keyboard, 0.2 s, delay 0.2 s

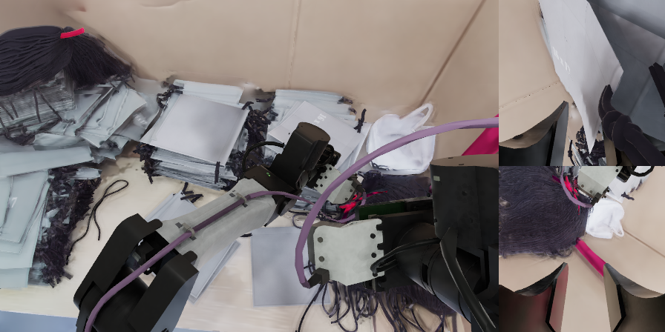R 200 394 157, -9 80 59, -9 -60 79, 39. L 121 577 412, 48 54 69, -32 84 -44, 35. Camera 705, 0 85 53, 100 0 0

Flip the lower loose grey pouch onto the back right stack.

L> a38 r12 s28 k7 q2 l2 z43
